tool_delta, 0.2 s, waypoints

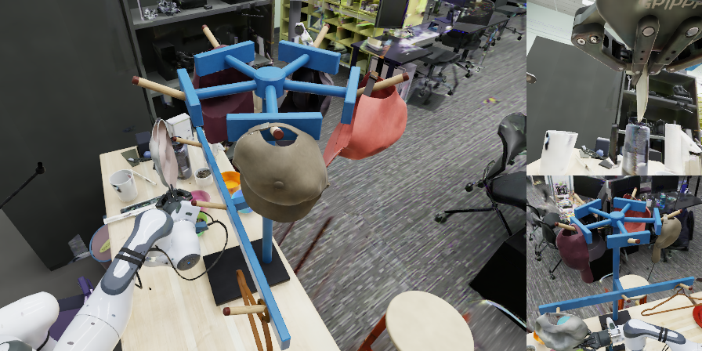R -332 805 833, -36 4 93, 92 -13 36, 3. Camera 1039, 0 67 75, 100 0 0

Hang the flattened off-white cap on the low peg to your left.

R478523500500499500497
